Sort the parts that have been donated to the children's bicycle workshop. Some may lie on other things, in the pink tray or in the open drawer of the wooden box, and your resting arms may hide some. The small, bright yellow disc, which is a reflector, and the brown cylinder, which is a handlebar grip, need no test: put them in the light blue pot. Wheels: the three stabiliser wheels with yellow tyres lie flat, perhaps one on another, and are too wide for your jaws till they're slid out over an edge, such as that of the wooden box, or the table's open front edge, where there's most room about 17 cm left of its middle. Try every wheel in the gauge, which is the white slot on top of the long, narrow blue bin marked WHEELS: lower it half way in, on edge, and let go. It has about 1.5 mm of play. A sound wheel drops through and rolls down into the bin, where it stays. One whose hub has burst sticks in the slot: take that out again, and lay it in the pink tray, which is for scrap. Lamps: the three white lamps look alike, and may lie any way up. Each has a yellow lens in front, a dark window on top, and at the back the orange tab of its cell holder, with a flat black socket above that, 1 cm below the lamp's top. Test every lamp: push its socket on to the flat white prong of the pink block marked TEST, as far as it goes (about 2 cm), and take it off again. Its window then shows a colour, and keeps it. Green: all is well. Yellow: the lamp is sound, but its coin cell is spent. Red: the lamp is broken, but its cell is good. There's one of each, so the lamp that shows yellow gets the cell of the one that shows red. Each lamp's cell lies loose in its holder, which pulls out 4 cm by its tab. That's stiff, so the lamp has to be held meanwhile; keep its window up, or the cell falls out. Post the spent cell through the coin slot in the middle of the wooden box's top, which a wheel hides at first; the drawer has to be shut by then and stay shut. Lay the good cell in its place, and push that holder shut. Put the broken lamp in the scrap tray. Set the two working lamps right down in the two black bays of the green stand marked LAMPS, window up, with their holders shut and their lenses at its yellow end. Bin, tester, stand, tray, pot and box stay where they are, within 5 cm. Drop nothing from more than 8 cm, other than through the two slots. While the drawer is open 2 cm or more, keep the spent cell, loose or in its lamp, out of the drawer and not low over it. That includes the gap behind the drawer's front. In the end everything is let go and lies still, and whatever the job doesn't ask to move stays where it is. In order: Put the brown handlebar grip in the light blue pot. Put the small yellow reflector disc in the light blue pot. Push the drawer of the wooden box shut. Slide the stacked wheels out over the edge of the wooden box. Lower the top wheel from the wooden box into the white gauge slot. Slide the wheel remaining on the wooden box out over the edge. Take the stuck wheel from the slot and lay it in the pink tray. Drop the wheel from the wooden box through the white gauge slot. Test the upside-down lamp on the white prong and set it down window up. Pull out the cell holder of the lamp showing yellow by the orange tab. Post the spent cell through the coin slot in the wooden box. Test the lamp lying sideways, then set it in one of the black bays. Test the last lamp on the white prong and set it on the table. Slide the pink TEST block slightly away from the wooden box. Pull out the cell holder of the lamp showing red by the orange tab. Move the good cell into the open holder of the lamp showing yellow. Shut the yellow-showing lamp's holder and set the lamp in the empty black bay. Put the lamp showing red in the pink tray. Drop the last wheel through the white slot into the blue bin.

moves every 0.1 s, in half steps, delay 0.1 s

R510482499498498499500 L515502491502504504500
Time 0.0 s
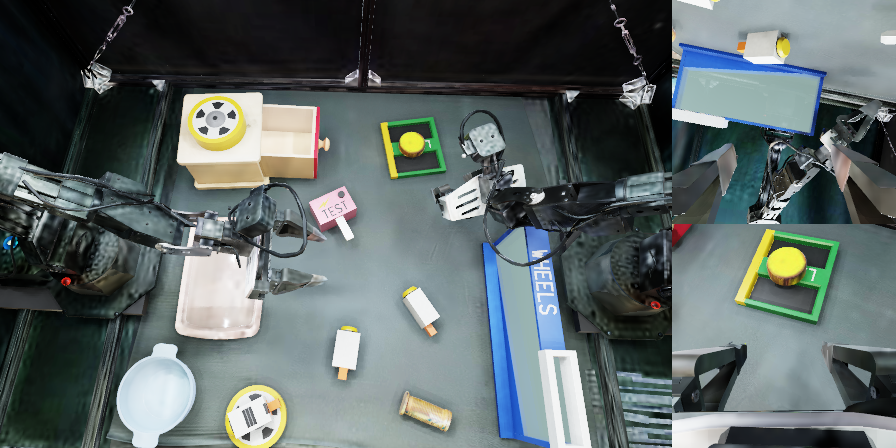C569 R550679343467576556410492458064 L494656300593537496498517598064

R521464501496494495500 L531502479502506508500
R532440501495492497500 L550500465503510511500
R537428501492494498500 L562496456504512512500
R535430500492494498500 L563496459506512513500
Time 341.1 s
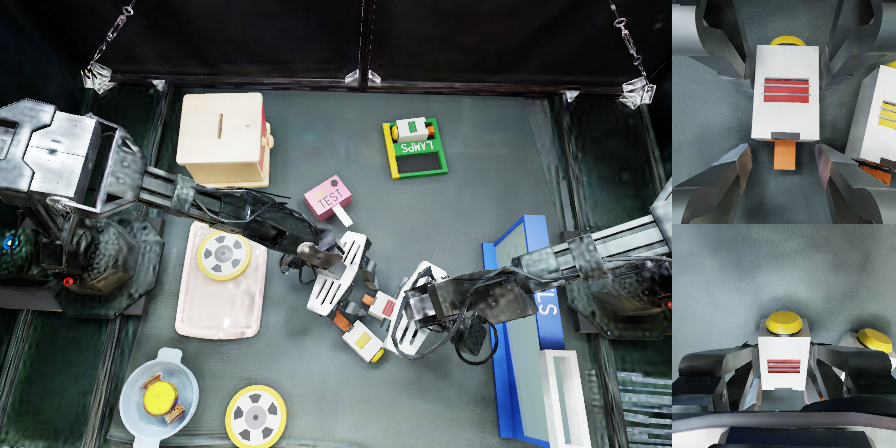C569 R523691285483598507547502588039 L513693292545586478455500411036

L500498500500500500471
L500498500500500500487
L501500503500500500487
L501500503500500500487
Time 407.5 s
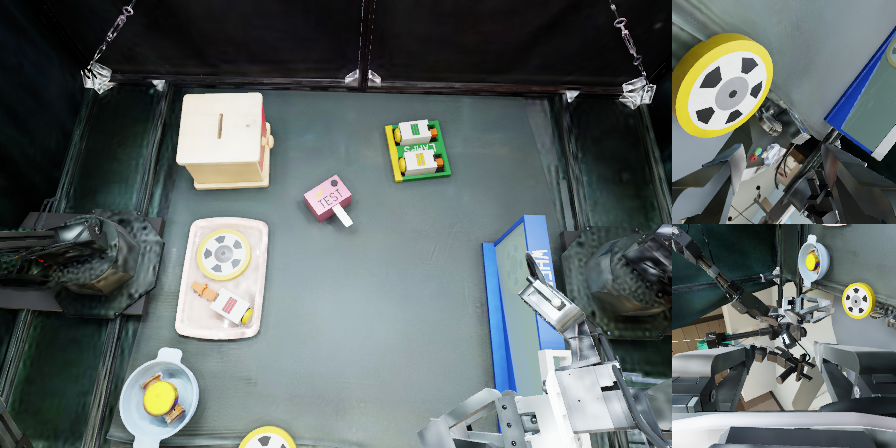C569 R519605244414549489450413505049 L468672224581556518538426556051

L498492480528532482500
L500496474530526478500
L501514468532518475500
L506522464534512471500
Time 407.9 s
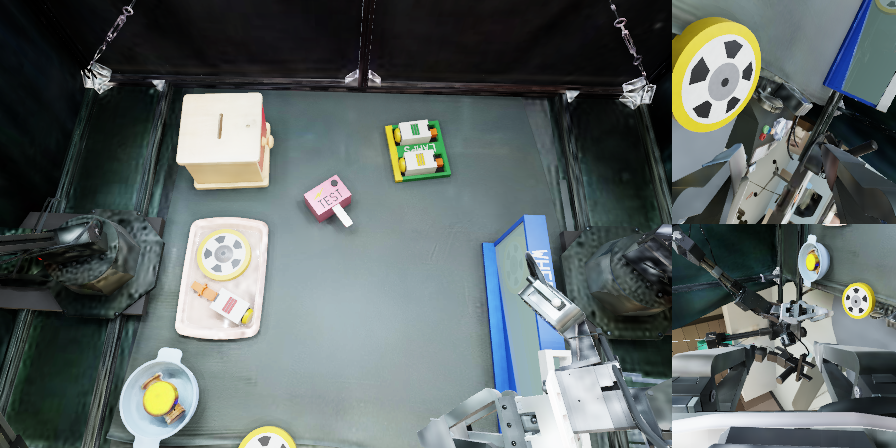C569 R519605244414549489450413505049 L467672220589545511538415536051

L505512473522506479500
L505502489509502489500
L504494498
L504494500
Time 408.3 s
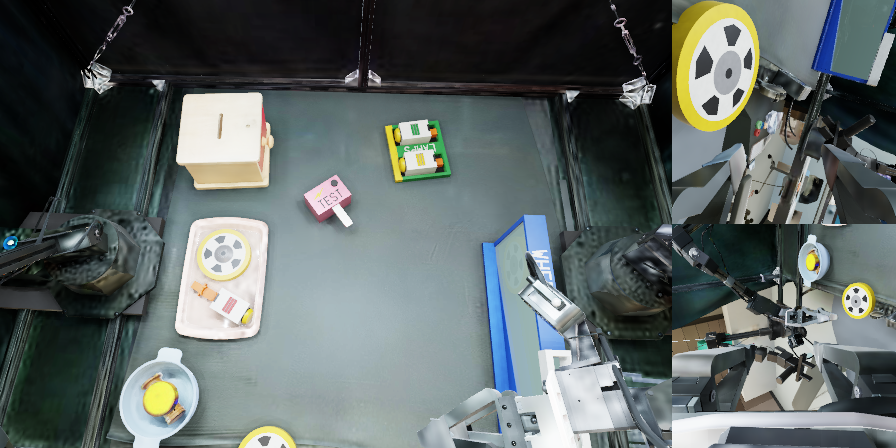C569 R519605244414549489450413505049 L467675215593534511531408525051

L504496500
L504496500
L503496502
L505496503
L505496503
L505496503
L505496503
L505496503
L504496505
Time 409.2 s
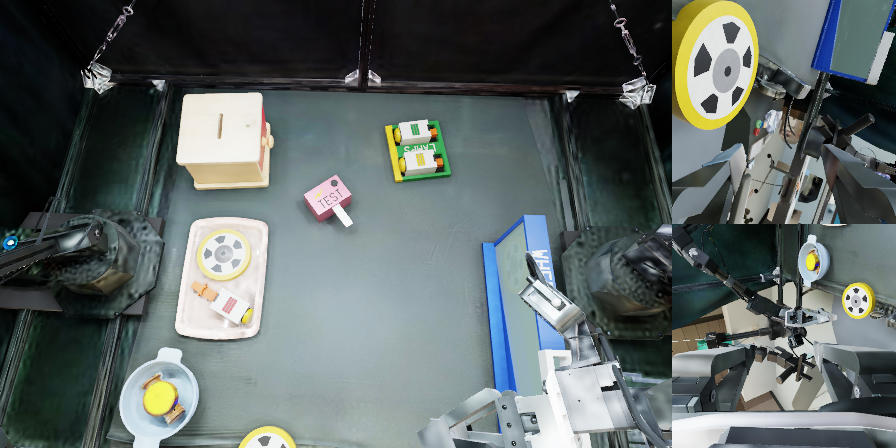C569 R519605244414549489450413505049 L467674215593534511530408524051

L502498504
hold
L502498504
L502500504
L503498502
L503498502
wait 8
L499502497506504490500
L500504496511508481500
L499514495518512474494
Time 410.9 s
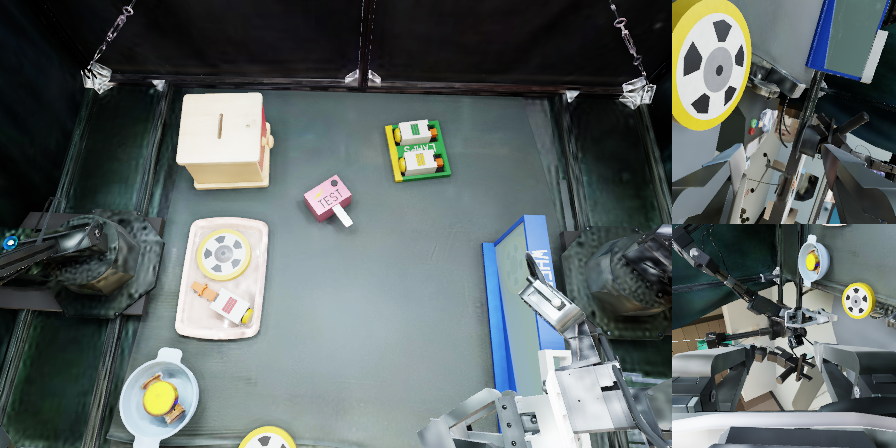C569 R519605244414549489450413505049 L468674215595530511527406523051

L494518491522516471494
L491520488525516471493
L492520483526516469500
L493522470523510474500
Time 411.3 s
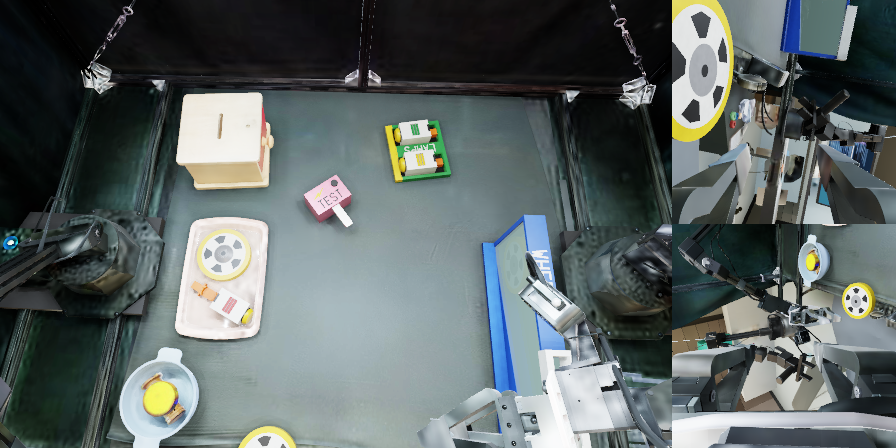C569 R519605244414549489450413505049 L469675213599511506511401511043

L494524456517504480500
L495530455513500487500
L495536459510496492500
L496544476507492497500
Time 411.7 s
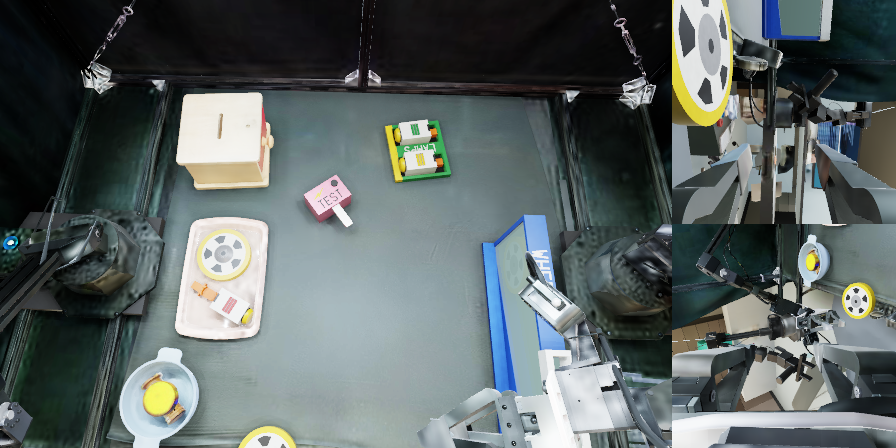C569 R519605244414549489450413505049 L469680207600499505499400501042

L494544491503492499500
L494534499502494501500
L494530499502494501505
L496526500502494501505
